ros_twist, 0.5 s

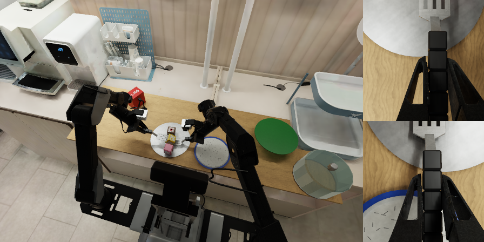R 368 32 98, -8 48 -88, 99 14 -1, 16. L 338 258 127, 5 -59 -80, -99 -11 1, 16. Camera -95 -41 904, 56 15 -82, 26 -97 0

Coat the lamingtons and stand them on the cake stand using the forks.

right_twist: {linear: {x: 0.000, y: 0.000, z: 0.000}, angular: {x: 0.00, y: 0.00, z: 0.00}}
right_gripper: {position: 0.000}
left_twist: {linear: {x: 0.004, y: -0.034, z: 0.009}, angular: {x: 0.00, y: 0.00, z: 0.01}}
left_gripper: {position: 0.000}
